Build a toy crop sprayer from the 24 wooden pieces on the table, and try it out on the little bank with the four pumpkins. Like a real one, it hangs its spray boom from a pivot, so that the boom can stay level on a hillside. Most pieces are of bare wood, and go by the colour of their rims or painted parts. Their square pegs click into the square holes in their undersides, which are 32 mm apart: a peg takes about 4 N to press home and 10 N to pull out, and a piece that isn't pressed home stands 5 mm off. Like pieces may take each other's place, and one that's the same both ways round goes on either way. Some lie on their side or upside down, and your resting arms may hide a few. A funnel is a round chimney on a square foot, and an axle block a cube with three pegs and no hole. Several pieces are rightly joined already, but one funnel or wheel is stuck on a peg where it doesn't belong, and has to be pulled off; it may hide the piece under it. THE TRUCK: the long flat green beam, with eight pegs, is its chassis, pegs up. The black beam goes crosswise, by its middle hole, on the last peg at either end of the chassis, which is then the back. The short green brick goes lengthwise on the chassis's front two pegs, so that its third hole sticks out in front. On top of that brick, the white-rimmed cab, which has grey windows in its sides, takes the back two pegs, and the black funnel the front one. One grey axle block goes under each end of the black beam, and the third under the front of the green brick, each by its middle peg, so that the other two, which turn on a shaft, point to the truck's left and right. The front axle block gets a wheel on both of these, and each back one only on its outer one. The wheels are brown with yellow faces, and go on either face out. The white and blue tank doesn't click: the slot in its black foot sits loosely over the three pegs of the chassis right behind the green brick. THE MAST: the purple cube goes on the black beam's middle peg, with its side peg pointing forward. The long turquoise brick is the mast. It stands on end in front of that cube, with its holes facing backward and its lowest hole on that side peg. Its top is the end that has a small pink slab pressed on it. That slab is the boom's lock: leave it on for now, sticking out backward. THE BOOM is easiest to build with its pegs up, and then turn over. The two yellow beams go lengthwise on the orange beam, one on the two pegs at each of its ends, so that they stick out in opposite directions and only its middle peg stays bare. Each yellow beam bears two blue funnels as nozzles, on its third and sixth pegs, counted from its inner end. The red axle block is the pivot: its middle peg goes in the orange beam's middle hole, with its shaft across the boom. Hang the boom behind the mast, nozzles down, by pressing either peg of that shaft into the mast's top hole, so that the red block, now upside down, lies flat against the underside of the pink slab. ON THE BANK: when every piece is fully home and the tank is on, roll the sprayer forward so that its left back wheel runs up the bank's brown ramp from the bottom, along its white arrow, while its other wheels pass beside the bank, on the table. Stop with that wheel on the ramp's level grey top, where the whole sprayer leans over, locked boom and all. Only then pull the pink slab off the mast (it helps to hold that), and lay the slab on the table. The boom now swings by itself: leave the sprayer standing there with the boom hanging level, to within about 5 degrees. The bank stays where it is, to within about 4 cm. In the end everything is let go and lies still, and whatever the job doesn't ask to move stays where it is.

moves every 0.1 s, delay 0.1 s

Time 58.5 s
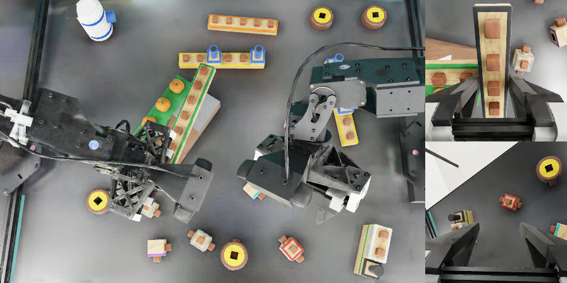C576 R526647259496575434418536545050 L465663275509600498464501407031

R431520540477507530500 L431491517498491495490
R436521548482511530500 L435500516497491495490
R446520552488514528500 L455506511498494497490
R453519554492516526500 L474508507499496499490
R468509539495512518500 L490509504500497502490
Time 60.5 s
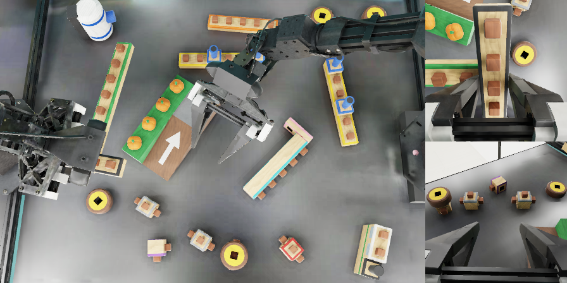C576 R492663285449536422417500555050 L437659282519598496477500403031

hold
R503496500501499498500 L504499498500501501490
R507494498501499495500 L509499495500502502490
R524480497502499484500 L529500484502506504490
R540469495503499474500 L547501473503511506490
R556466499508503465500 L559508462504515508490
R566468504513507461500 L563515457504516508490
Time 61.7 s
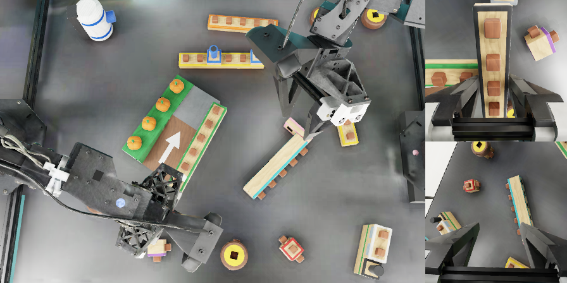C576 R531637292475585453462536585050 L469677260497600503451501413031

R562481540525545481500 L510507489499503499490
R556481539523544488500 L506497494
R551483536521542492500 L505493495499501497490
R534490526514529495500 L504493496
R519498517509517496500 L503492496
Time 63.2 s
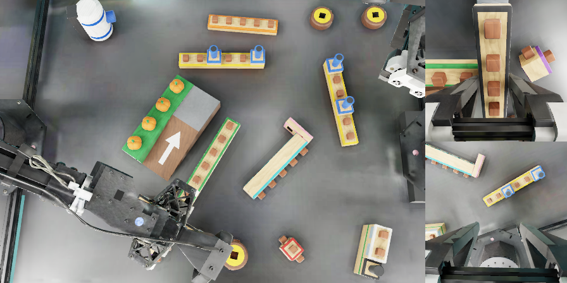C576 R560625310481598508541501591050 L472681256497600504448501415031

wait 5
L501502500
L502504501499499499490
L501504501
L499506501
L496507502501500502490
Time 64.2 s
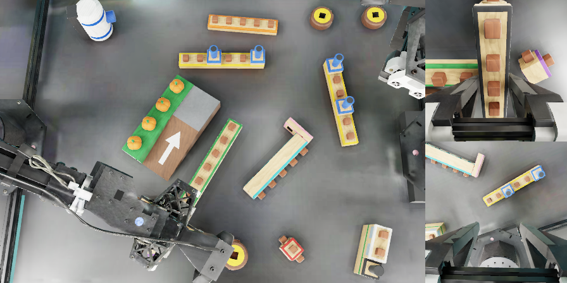C576 R560625310482598508541500591050 L473681255499600502448501415031

L495508502
L495509503502500503490
L495510503502500503490
L495510504502500503490
L494512504502500504490
L495511503501500503490
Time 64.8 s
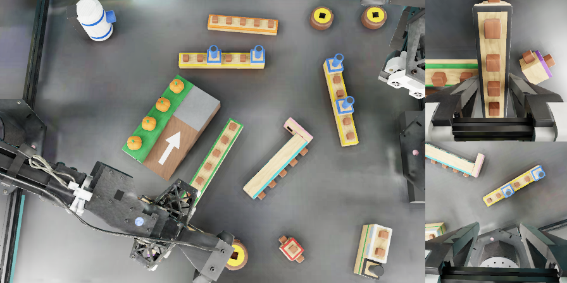C576 R560625310482598508541500591050 L473681255499600503447502415030

L494511503501499503490
L495511502501500503490
L494511503501500504490
L493512503502500504490
L495509503501499503490
L496506502
L498503501
L498502501
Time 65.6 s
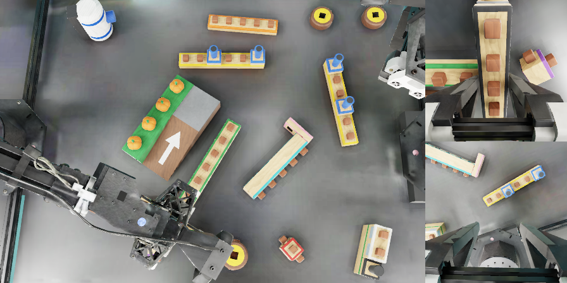C576 R560625310482598508541500591050 L472683256497600503447501415030

hold
hold
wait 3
L499503501
L498506501501500501490
L497508501501500502490
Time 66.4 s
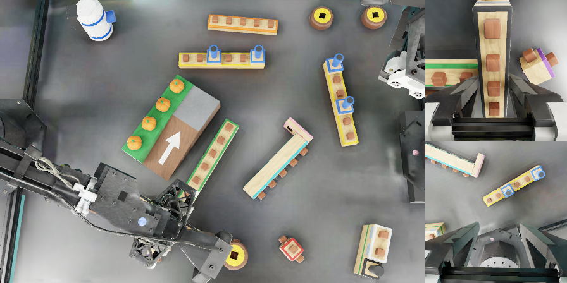C576 R560625310482598508541500591050 L472684256496600504448501415030

L496510502502500503490
L494511502502501503490
L494512503502501504490
L494511503502500503490
L493512503502500504490
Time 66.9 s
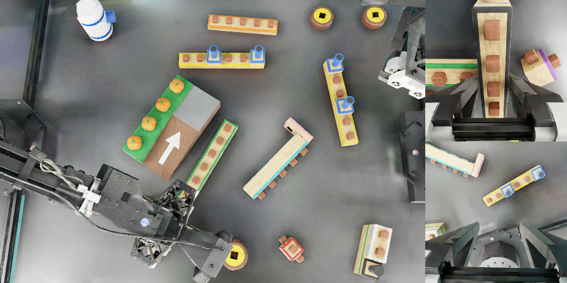C576 R560625310482598508541500591050 L471685256495600504448501415030

L491514503502501504490
L491515504502500505490
L492513503502501504490
L491514503502501504490
L492514503502500504490
L491513503502501504490
L491513503502501504490
L491513502502501504490
L491513503502501504490
L491513503502501504490
L496506501501500502490
L500499500500500500490
R499502503500497500511 L499498500
R497504507501494499511 L498497501
R495515525504482496506 L494482503500499499490
R492523540507471493500 L489468505499499498490
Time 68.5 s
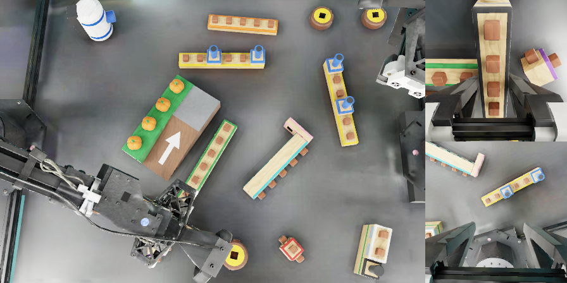C576 R559627311482598508533499594060 L470685257494600505448501414030

R495532554507463492500 L474450511497497493490
R499536559507459491500 L461440515495496489490
R507540562506457491500 L447443521494495487490
R512541561505456491500 L440451524493494486490
R521544560503457491500 L438467525493494487490
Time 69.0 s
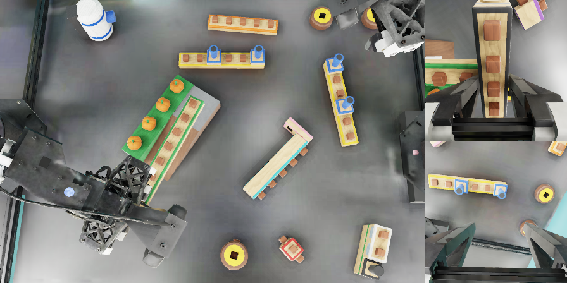C576 R559642335491599508468489594060 L454666263504600500453501411030

R526545558502457492500 L439478525493495488490
R534546554500457493500 L457490517495497492490
R540548551499456493500 L474496510497498495490
R546549545498457494500 L489500504499499498490
R549549540498458495500 L497500501
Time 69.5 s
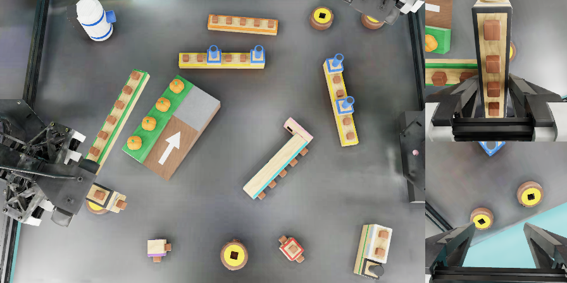C576 R571663360497600505411496546060 L434658272517598492459500409030

R543546529498466497500
R537543520498474498500
R522529510498486499500 L502500499
R512517504499494500500
R505505500
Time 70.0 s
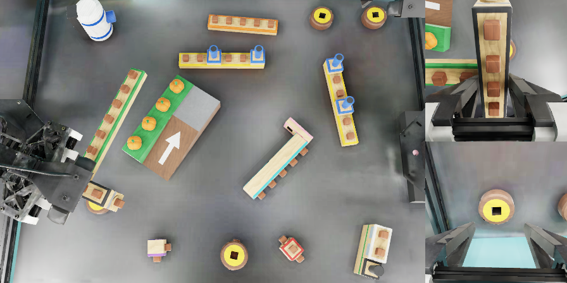C576 R586682370500600501400500504060 L433658272518598492460500408030

R503500499
R504499499
R503498499
R503498499
R503498498
R502497500
R502498500
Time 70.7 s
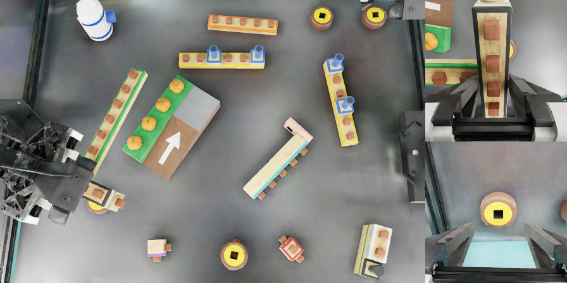C576 R586683370499600500400499503060 L434658272518598492460500408030

R501497500
R501497500
R500498501
hold
hold
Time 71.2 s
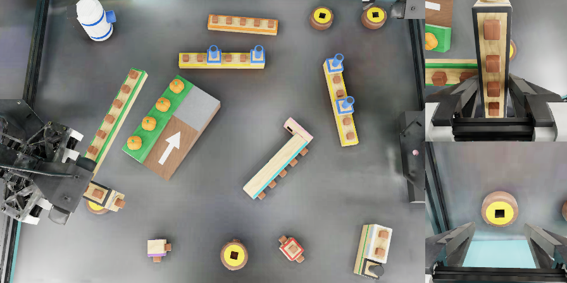C576 R587683370499600501400499503060 L434658272517598492460500408030

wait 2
R500502500
R500505501
R500514502
R499523501
R499527500
R499526500
R500520499
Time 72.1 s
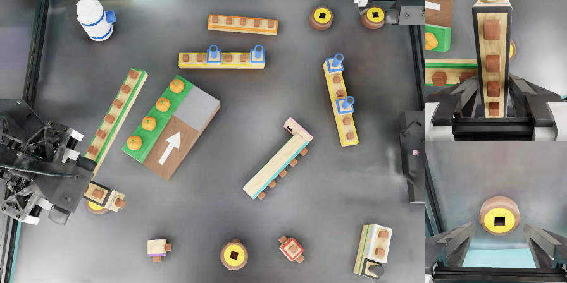C576 R587689371499600501400499503060 L434658272517598492460500408030

R500513499
R500507499
R500505498
R500504499
R500505499
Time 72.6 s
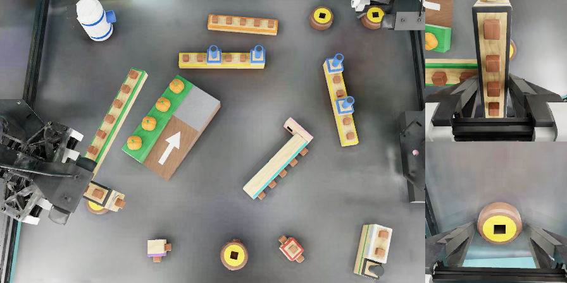C576 R587692371499600501400499503060 L434658272517598492460500408030

R500504499
hold
hold
hold
hold
R500500499500500499460
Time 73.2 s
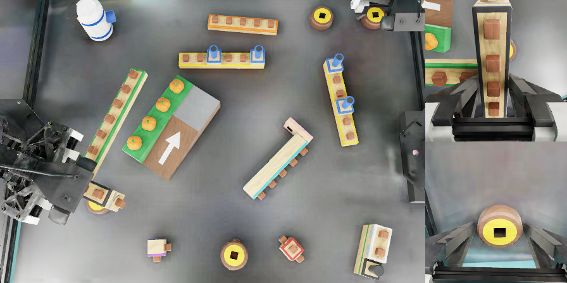C576 R587693371499600501400499503060 L434658272518598492460500408030

R499499500500500500460
R499499500500500500460
R500500500500500500460
R499500500500500500460
hold
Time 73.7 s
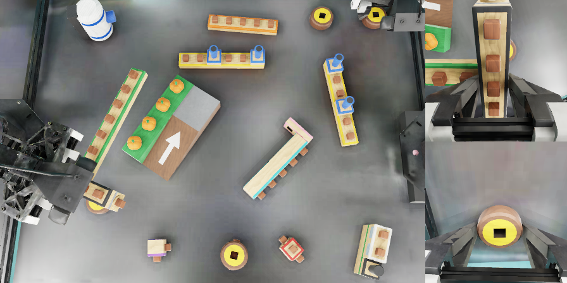C576 R587693371499600501400499503051 L434658272518598492460500408030

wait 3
R500498500 L504499503501498498490
R499497499 L509498506501496496490
R494486501 L528492518505487487490
R490475504 L545486529507480479490
R470465507504499502490 L559475537507477472490
R451459510507499503490 L565466539507477467490
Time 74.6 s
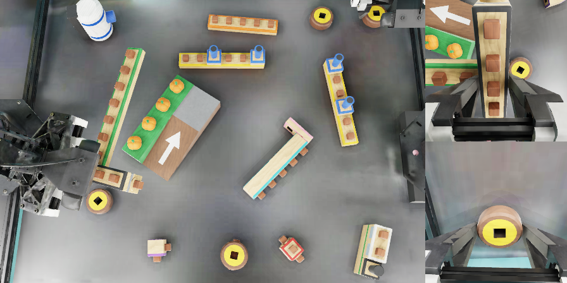C576 R585689370500600499400500504051 L444655278535594502478510403030

R436456507507497504490 L566457535503480464490
R430455503507497505490 L565451530501484462490
R429453497507498506490 L559447520498490463490
R430452492506498507490 L553446513496495466490
R431450485506497508490 L536461506498499476490
